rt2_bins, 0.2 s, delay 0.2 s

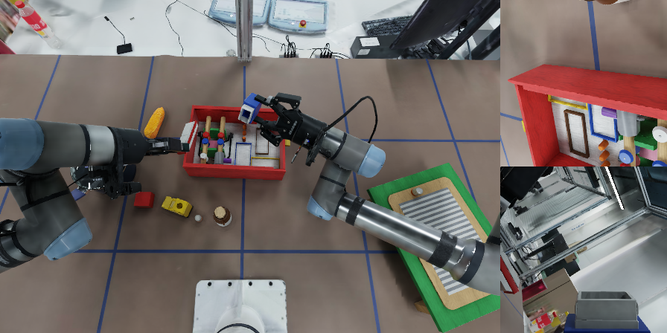R 531 -41 297, 43 90 9, 41 -28 87, 50. L 445 148 249, 34 -58 -74, 14 81 -57, 28. Camera 188 -20 788, 36 -1 -93, 0 -100 1

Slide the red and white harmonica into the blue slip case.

0 128 128 128 128 128 128 225 124 110 148 103 154 131 255
